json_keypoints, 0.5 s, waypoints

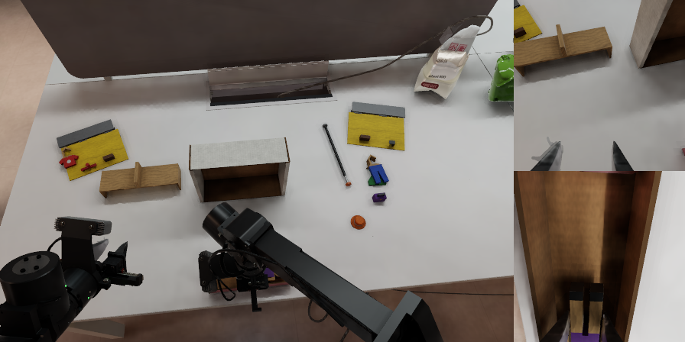R 333 3 29, 0 0 -100, 100 4 0, 22. L 363 247 171, 77 -17 -61, -21 -98 0, 33. Camera 164 0 748, 51 -3 -86, -6 -100 0
{"right": {"points": [332.4, 2.7, 148.8, 311.7, 2.3, 28.7, 353.7, 3.8, 28.8]}, "left": {"points": [270.1, 267.2, 245.1, 357.1, 221.1, 171.5, 368.2, 273.2, 171.2]}}

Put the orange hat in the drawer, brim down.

{"right": {"points": [334.2, 3.6, 145.4, 310.8, 2.1, 25.4, 356.9, 4.2, 25.3]}, "left": {"points": [270.1, 267.2, 245.1, 357.1, 220.7, 171.6, 368.3, 273.6, 171.4]}}
